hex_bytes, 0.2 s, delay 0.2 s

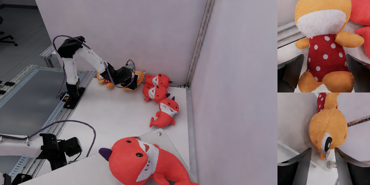R -273 693 144, 46 22 -86, -43 -79 -44, 50. L -54 765 880, 49 53 69, 83 -4 -56, 90. Camera 807, 0 69 72, 100 0 0

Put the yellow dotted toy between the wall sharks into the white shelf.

7F780676980A8027FD7287FF8017FE800800800016
